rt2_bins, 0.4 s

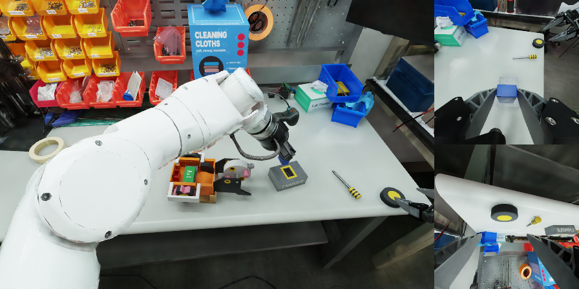R 394 -572 73, 81 18 -56, -22 98 0, 83. L 529 -235 148, 13 -61 -78, -98 -19 -2, 32. Camera 96 17 658, 68 -8 -73, -12 -99 0

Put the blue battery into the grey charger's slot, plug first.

0 128 128 128 128 128 128 1 129 117 111 116 126 128 255
